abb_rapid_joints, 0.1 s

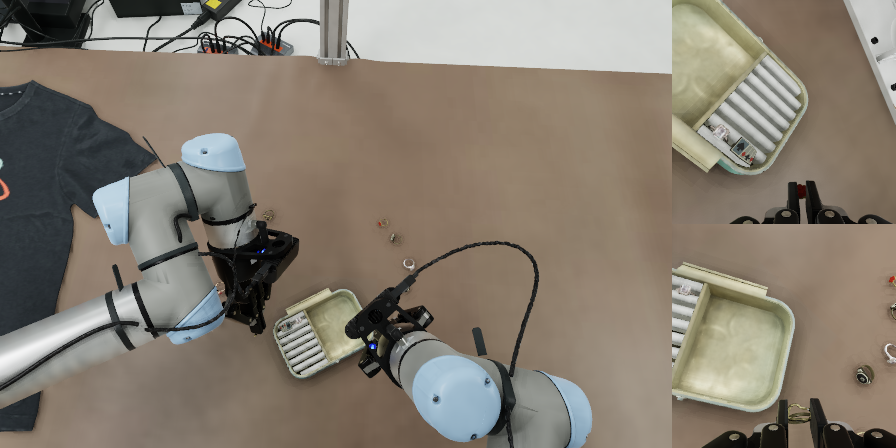R joints 16 -67 109 -75 77 34, 358 -124 85, 41 11 -90, 66 -73 21, 18. L joints -37 -135 -77 -84 -148 56, 360 86 75, -58 -16 -80, -78 38 50, 9. Camera 211 -28 844, 40 -1 -92, 3 -100 3
T_ROB_R: MoveAbsJ [16.4,-67.4,109.0,-75.0,76.8,34.3], vmax, fine, tool0;
T_ROB_R: g_MoveTo 18.3;
T_ROB_L: MoveAbsJ [-37.4,-134.9,-77.3,-84.3,-148.4,55.6], vmax, fine, tool0;
T_ROB_L: g_MoveTo 9.0;

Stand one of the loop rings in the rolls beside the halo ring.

T_ROB_R: MoveAbsJ [14.3,-69.1,107.3,-66.4,71.5,39.0], vmax, fine, tool0;
T_ROB_R: g_MoveTo 0.3;
T_ROB_L: MoveAbsJ [-37.6,-135.1,-74.5,-91.6,-151.2,64.8], vmax, fine, tool0;
T_ROB_L: g_MoveTo 0.0;
